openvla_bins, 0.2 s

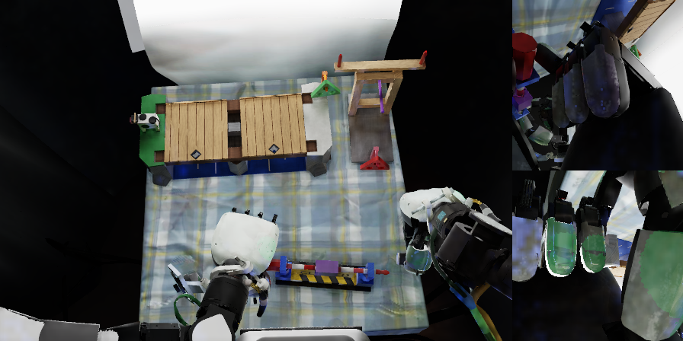R 256 145 841, -49 60 63, -19 64 -75, 17, tips 51 97 65, 57 57 70, 29 84 -6, 46 77 -14, 60 74 -27. L 11 156 840, 47 37 80, 14 -93 35, 17, tips 25 -92 77, 28 -52 82, 19 -76 9, 36 -75 -1, 51 -74 -12. Camera 924, -6 -36 -93

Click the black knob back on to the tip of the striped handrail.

132 137 120 100 116 129 1 128 128 128 128 128 128 128 128 128 128 128 128 128 128 128 128 128 128 128 128 128 0 128 128 128 128 128 128 128 128 128 128 128 128 128 128 128
